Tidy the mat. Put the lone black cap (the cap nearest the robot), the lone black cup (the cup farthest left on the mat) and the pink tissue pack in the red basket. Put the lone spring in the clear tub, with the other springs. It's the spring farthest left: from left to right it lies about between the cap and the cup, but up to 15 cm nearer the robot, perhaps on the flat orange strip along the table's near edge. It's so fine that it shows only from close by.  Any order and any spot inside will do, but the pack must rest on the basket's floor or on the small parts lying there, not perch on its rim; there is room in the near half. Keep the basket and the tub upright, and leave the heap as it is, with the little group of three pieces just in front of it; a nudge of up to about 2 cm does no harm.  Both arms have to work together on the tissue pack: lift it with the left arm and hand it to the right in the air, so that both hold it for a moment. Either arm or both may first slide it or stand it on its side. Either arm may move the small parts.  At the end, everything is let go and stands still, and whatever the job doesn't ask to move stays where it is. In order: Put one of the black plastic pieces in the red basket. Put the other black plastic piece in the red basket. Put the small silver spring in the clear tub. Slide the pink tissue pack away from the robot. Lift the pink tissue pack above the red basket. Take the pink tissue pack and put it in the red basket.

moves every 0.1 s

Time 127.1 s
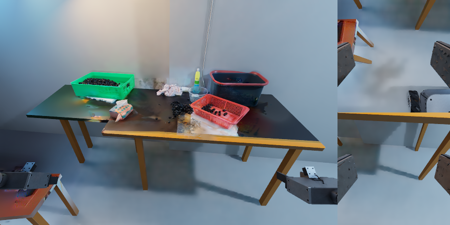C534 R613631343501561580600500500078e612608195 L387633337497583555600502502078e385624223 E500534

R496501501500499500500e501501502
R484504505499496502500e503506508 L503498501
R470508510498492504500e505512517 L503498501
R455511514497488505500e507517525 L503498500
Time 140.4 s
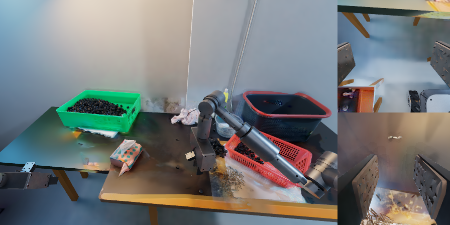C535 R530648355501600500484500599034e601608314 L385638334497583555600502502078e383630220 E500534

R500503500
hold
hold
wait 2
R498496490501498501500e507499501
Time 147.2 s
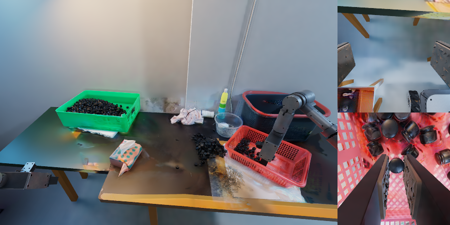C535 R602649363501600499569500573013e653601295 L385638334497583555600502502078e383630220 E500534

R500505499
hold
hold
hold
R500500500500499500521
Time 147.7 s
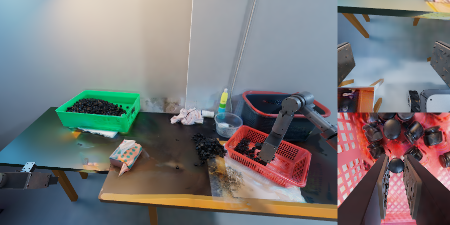C535 R602650363501600499568500573020e653602295 L385638334497583555600502502078e383630220 E500534

R500500500500500500521
R500500500500500500506
hold
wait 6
R480485514506498502500e491499510
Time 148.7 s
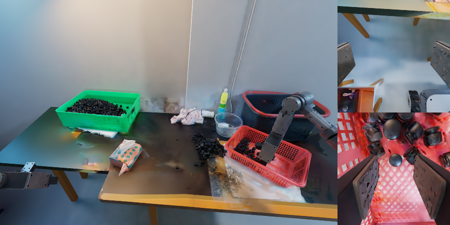C535 R601649365501600501568499574034e651601297 L385638334497583555600502502078e383630220 E500534

R433450542519493505500e471497533
R400419555528490508500e454492549
R416428539522491508500e461490540
R464467515509496504500e483494517
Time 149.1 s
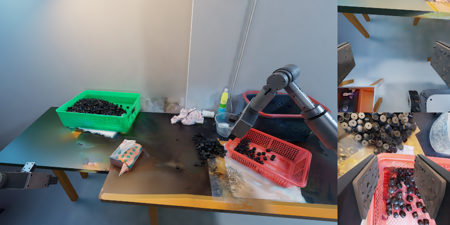C535 R568622382488594530559482579034e638599311 L384638334497583555600502502078e383630220 E500534

R494494503
hold
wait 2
R487505499499500501500e491503503
R451520495495500503500e468509510
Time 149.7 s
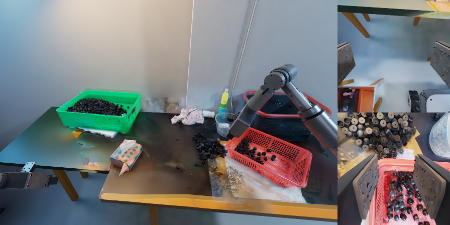C535 R564625382488595529561484578034e633600312 L385638335498583555600502502078e383630220 E500534

R410536486490499505500e440514517
R385542473488497504500e422513516
R382540462490496501500e418509511
R401532460493496499500e429504505
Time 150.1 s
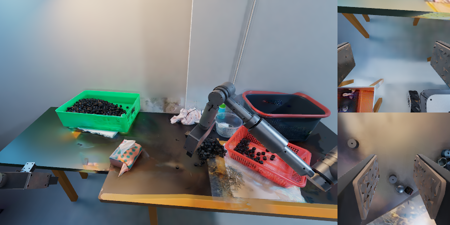C535 R518642369483598514558499581034e605604317 L385638334497583555600502502078e383630220 E500534

R438519470496496499500e454501501
R476506487e482500500
R496500498
hold
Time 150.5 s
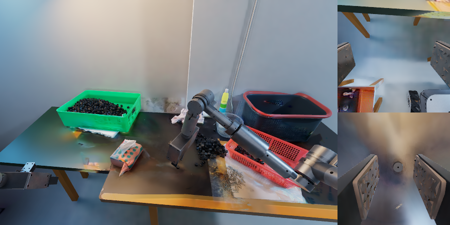C535 R507645363484598511556500583034e595605317 L385638334497583555600502502078e383630220 E500534

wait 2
R501506501
R501512501
R500513501
R501514500e495510490
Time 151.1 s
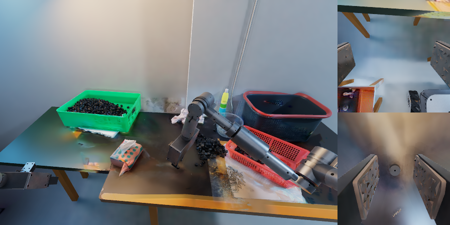C535 R508649364484598512557500582034e595606316 L385638334497583555600502502078e383630220 E500534

R501512500e494511489
R500512499
R501512500
R501508500
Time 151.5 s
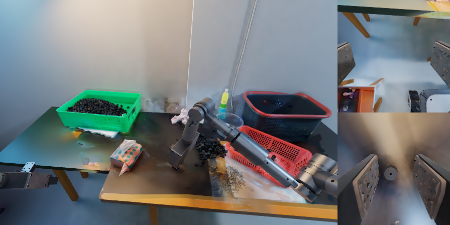C535 R509654365484598511557500582034e595610313 L385638334497583555600502502078e383630220 E500534

R500505500
R499502500500500500495e494504495
R500501500500500500495e494504495
R500500499500500500492
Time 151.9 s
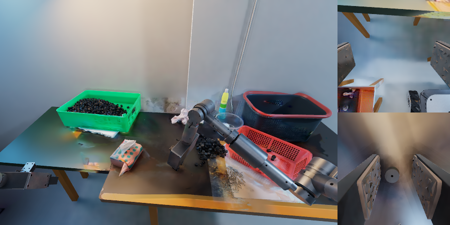C535 R508655364483598511557500582028e593611311 L385638334497583555600502502078e383630220 E500534

R500500500500500500492
R500500500500500500492
R500500500500500500492
R500500500500500500492
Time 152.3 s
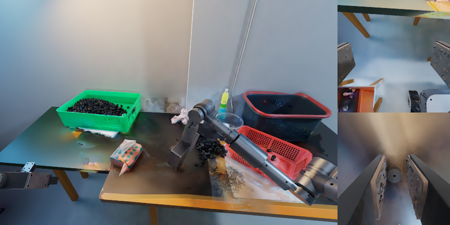C535 R508655364483598512557500582017e593611311 L385638334497583555600502502078e383630220 E500534

R500500500500500500492
R500500500500500500494
R500500500500500500495
R500500500500500500495
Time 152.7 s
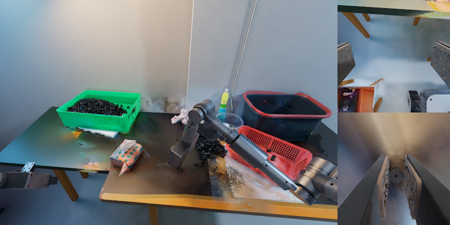C535 R508655364483598512557500582013e593611311 L385638334497583555600502502078e383630220 E500534

R500500500500500500495
R500494500500500500506
R500488500
R500488500
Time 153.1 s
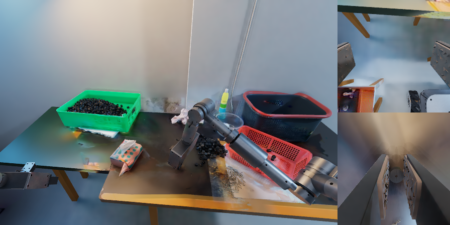C535 R509653364484598511557500583013e593610311 L385638334497583555600502502078e383630220 E500534

R499488500
R499487500e492499500
R500485500e491500499
R501486501
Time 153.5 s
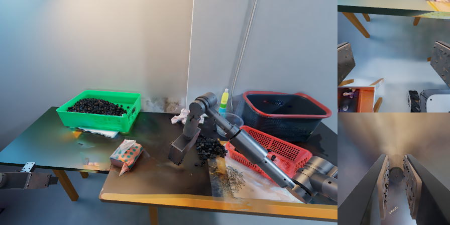C535 R509647364484598511557500582013e591610312 L385638334497583555600502502078e383630220 E500534

R499486500
R499486500
R499487500
R500493500e493500498
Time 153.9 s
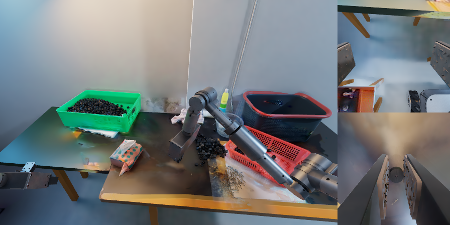C535 R509642364484598511557500582013e590608313 L385638334497583555600502502078e383630220 E500534

Re494502497
hold
hold
hold
R513498505499503499500e506499502
